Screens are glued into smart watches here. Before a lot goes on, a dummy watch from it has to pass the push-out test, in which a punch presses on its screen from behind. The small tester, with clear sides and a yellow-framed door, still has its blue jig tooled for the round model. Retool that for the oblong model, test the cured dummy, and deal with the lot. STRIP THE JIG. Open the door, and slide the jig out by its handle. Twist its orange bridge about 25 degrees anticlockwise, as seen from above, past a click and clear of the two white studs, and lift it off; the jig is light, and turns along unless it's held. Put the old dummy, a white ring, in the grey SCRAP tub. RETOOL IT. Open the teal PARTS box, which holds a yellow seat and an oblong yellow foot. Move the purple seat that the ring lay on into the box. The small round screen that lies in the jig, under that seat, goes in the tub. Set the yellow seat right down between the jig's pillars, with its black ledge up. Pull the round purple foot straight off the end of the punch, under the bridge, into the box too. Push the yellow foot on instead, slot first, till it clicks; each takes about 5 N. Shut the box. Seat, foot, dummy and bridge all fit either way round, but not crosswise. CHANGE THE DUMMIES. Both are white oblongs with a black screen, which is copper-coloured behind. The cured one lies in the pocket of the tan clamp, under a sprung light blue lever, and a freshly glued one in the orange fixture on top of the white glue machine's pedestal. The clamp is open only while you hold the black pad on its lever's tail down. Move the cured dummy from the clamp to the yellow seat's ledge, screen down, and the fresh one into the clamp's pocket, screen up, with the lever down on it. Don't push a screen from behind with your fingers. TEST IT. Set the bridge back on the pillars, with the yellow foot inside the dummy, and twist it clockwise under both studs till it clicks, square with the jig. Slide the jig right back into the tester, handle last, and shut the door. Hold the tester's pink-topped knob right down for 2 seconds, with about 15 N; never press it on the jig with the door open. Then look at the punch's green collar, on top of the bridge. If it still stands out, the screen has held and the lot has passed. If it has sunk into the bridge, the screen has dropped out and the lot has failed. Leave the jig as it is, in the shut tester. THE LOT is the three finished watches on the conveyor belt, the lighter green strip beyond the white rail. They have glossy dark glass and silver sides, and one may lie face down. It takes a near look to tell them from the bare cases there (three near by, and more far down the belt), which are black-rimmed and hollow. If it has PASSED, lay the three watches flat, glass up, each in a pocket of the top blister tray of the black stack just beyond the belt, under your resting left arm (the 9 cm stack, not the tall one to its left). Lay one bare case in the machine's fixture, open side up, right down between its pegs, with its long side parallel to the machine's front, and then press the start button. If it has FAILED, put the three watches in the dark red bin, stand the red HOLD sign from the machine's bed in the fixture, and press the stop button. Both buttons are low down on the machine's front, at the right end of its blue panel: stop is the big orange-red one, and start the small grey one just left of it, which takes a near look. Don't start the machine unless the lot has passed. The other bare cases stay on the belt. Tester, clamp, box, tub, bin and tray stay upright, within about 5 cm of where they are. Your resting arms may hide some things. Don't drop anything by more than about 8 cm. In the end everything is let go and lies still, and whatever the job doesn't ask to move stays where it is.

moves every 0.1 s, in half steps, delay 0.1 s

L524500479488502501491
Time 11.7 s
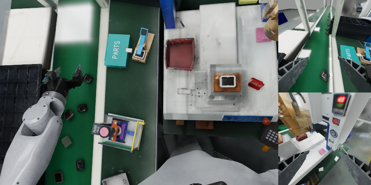C576 R597651311441558556569500572082e614575212 L391685300496558581600498506082e390610178

L549502455475506501491
L578498434465510503480
L590496418457512505484
L602494412453514504477
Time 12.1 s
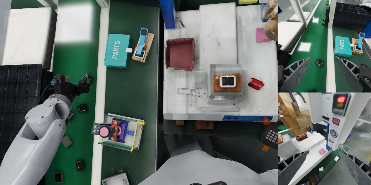C576 R597651311441558556569500572082e614575212 L402686289498574567600501503063e388605177

L601494414453514504484
L601492419456514503478
L606492421457512501484
L606494423457512501487
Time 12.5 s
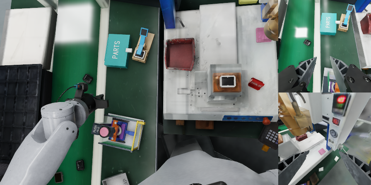C576 R597651311441558556569500572082e614575212 L421686269499594535600504494034e389607179

L609494425457514501494e513546563
L606494423457514501500e506534586
L603494420455516504500
L585494437464514504500
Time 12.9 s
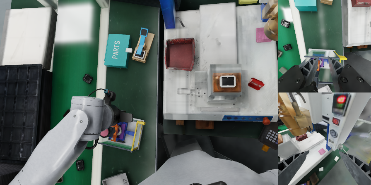C576 R597651311441558556569500572082e614575212 L443686250500600502599500486025e391615191

L559494445468512506500e487446643
L523496476484508505500e496464583
L498498504500504504500
L496500503
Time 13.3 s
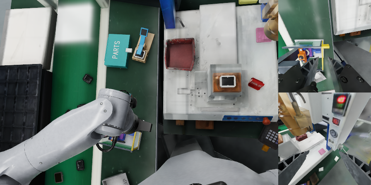C576 R597651311441558556569500572082e614575212 L454685241498599485598499480025e389609212

hold
hold
L499520497499500502493
L496540494499500502493
L499546488498500499493
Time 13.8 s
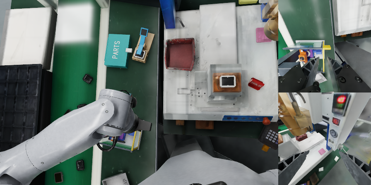C576 R597651311441558556569500572082e614575212 L453688242497599486598500480020e389609212

L499542488498500499495e500492513
L511526487508520497492e495484515
L517508493520540496494
L537498476527558487500
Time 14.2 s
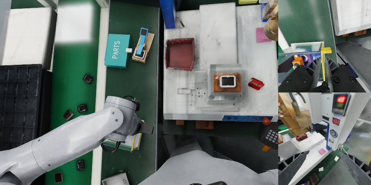C576 R597651311441558556569500572082e614575212 L455695241497600494594501466009e389608211

L543500468532570480500
L541502449526572475500e471456454
L536504446525576472500e468430466
L527502442525584468500e466412465
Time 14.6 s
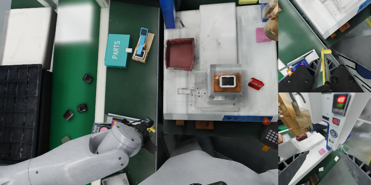C576 R597651311441558556569500572082e614575212 L462695237511599512573500432008e386605205

L524502434524594461500e469410455
L518502424520602456500e474414449
L508504412515608452500e481428453
L491508415509598460500e489450468
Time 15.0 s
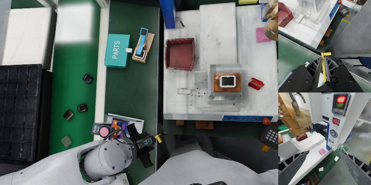C576 R597651311441558556569500572082e614575212 L471694230547587513527500404008e382593199

L476512428503578472500e495474488
L476512477499528493500
L492506503
hold
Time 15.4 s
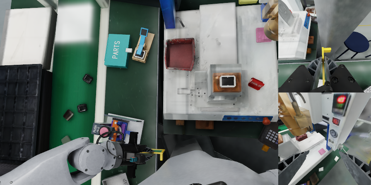C576 R597651311441558556569500572082e614575212 L468695220559581496494500400008e381588197

hold
hold
hold
L498500499500500500514
L498500499500500500514
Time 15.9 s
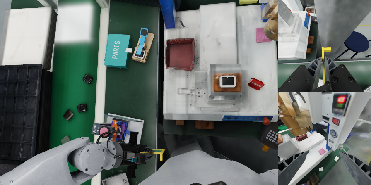C576 R597651311441558556569500572082e614575212 L468695221559581496494500400011e381588197

L500478500500500500507
L500454500
L463452529506506528507
L422462557510510556507
